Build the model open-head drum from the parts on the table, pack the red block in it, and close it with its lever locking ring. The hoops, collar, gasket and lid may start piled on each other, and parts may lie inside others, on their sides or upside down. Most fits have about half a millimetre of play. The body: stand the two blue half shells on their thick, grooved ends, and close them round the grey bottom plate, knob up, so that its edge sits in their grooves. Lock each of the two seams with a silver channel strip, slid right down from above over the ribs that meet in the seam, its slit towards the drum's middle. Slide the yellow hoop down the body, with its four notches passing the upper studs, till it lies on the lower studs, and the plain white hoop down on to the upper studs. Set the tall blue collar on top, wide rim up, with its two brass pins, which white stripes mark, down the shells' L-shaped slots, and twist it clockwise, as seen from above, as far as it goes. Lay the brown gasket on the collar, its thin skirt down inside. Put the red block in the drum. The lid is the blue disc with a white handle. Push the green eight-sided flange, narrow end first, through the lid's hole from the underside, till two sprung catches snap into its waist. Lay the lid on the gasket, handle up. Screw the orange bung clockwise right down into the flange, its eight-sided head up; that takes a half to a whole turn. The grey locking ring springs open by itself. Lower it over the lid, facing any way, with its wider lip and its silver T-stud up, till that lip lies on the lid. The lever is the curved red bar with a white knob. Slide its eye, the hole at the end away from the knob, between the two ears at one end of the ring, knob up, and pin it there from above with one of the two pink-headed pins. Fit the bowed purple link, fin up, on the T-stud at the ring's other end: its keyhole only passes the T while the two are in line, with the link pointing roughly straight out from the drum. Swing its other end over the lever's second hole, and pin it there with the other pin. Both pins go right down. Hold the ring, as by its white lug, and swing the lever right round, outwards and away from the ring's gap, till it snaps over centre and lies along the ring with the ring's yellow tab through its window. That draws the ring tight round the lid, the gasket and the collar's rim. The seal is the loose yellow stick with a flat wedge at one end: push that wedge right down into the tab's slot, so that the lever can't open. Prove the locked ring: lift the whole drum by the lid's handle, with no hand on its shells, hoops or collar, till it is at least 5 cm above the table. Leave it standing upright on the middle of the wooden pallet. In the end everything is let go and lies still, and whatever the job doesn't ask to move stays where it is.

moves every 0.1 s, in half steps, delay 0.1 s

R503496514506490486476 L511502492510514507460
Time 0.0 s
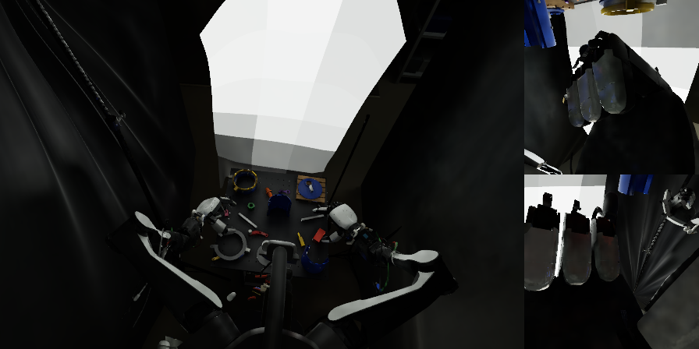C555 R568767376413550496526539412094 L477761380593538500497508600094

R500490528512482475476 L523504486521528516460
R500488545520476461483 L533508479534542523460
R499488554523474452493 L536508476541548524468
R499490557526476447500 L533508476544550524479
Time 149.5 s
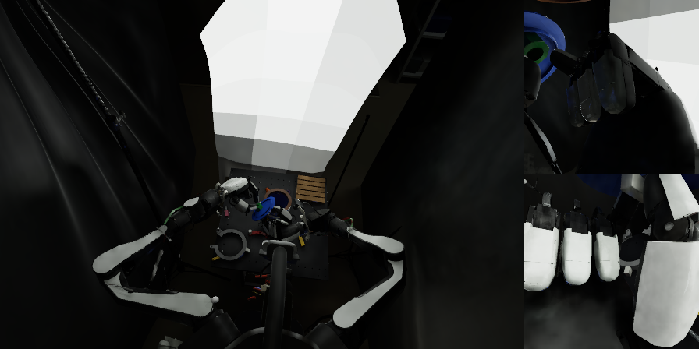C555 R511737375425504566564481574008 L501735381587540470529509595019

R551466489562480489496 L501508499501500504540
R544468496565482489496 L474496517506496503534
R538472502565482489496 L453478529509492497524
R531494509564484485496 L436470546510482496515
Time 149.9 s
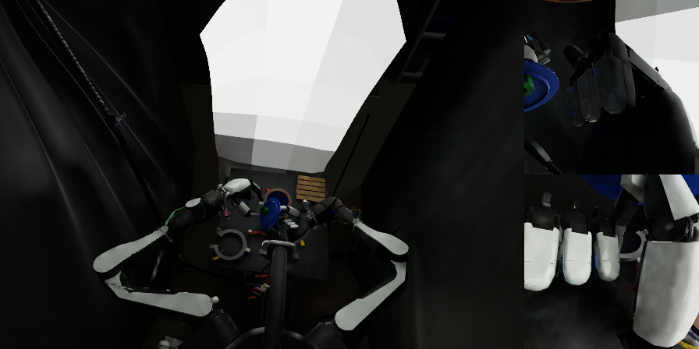C555 R516728368414481546549449570008 L501736380585542469531507595055

R530512513565486481496 L417478564513470504510
R524516519567488482496 L433500563510468518507
R521514521565488484496 L453516558505468531506
R520518528565490484496 L476514541497482531505
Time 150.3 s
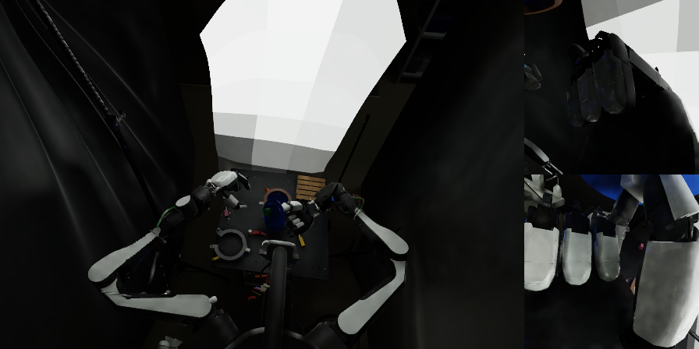C555 R519726366407470519535418546008 L488736391583555488514500599063

R518518533565490484496 L493504527490494524505
R517522537565488484496 L504494518490506518505
R517522540567488485496 L504490513490514518500
R515524547567488485496 L501488510490514510500
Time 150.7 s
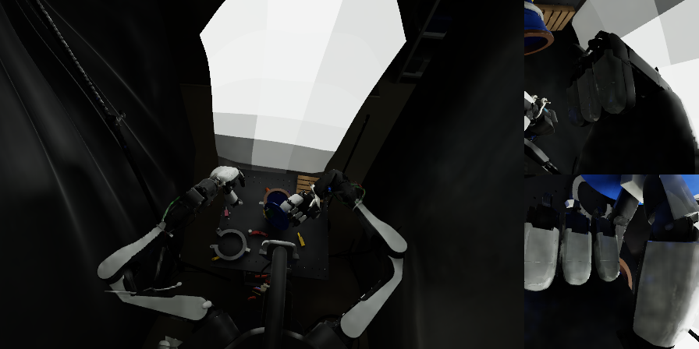C555 R521726367404474489526404509008 L485739395567573486514506599064

R516524551565490484496 L503486509493512504500
R515524555565488484496 L503490506494504500500
R515524555565486484496 L501490504497498494500
R514524560565486484496 L501492501499498493500
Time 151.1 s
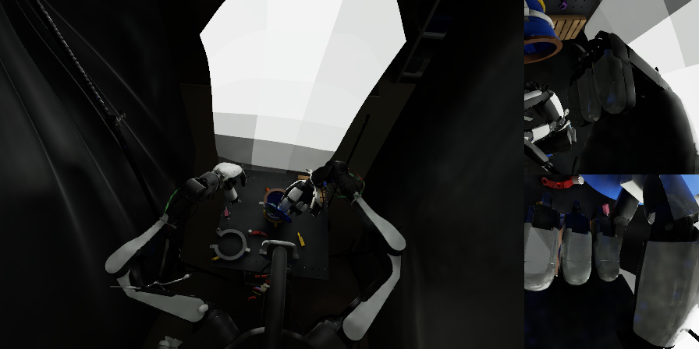C555 R523728373407492465520407468008 L485738396560577478521511597064

R515524564568488484496 L500492503500498494500
R515522567567486485496 L500494503499496496500
R515520567565484484496 L500494503497496494500
R515520569565486484496 L499494504
